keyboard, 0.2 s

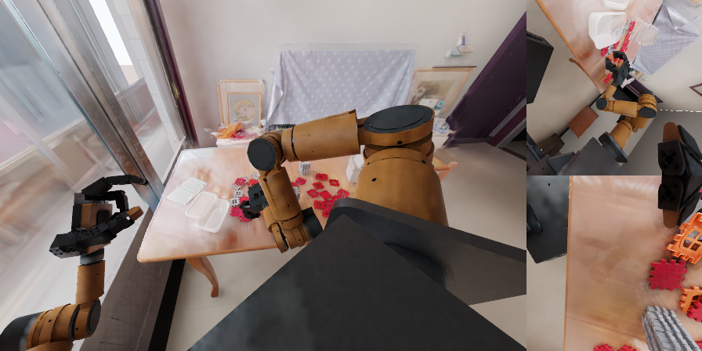R -12 666 512, 11 99 -2, -37 2 -93, 64, tips -95 -71 152, -114 -137 153, -89 -155 152, -38 -90 42, -19 -109 35. L -334 357 302, 97 -2 26, -26 -10 96, 69, tips -94 70 152, -117 143 154, -92 160 151, -37 91 42, -18 109 35. Base. Head -38 42. Camera 686, 0 66 75, 100 0 0

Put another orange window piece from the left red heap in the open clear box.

R> f1 x2 index 1 2 0 L> x1
